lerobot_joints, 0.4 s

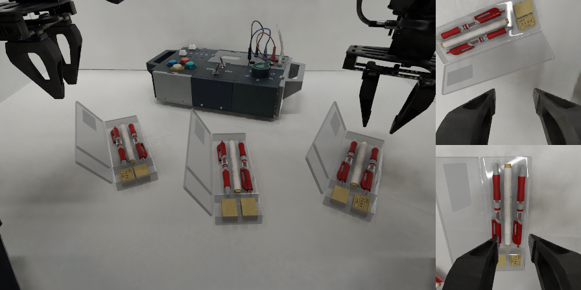R joints 11 -3 48 -2 44 45, 248 -247 97, -2 0 -100, -52 -85 1, 33. L joints -14 -13 42 1 59 72, 247 231 172, 1 0 -100, -100 -4 -1, 39. Camera -104 13 312, 81 0 -59, -1 -100 0
{"right_j1.pos": 10.9, "right_j2.pos": -2.5, "right_j3.pos": 48.5, "right_j4.pos": -2.1, "right_j5.pos": 44.3, "right_j6.pos": 44.7, "right_grip.pos": 48, "left_j1.pos": -14.5, "left_j2.pos": -12.7, "left_j3.pos": 42.1, "left_j4.pos": 0.9, "left_j5.pos": 59.2, "left_j6.pos": 72.2, "left_grip.pos": 58}

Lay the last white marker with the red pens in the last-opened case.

{"right_j1.pos": 11.2, "right_j2.pos": -11.4, "right_j3.pos": 42.5, "right_j4.pos": -1.8, "right_j5.pos": 58.0, "right_j6.pos": 44.5, "right_grip.pos": 51, "left_j1.pos": -14.5, "left_j2.pos": -12.7, "left_j3.pos": 42.1, "left_j4.pos": 0.9, "left_j5.pos": 59.2, "left_j6.pos": 72.2, "left_grip.pos": 58}
